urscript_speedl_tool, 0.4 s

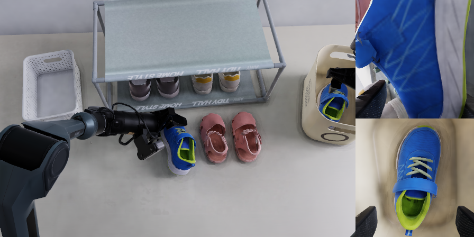R 443 720 414, 5 99 13, 95 -1 -31, 79. L -9 807 355, 79 59 18, -58 81 -8, 61. Camera 855, 0 90 43, 100 0 0

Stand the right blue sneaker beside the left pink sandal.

speedl(in_tool([-0.006, -0.001, 0.013, 0.05, -0.04, 0.11]), a=5) # right
rq_move(49) # right
speedl(in_tool([-0.003, 0.013, 0.016, 0.03, 0.01, 0.04]), a=5) # left
rq_move(202) # left
